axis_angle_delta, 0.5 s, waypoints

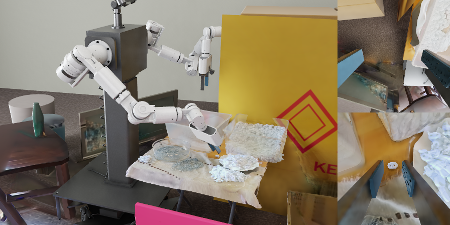R 520 5 44, 28 50 -82, 87 -49 0, 29. L 339 429 246, -1 0 -100, 3 -100 0, 94. Camera 906 -1739 890, -32 88 -34, 94 34 0

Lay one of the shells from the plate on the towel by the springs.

right position: 3.8 -4.1 2.8; rotation: -0.11 0.19 -0.98 30.4; gripper: 2.9
left position: 0.0 0.0 0.0
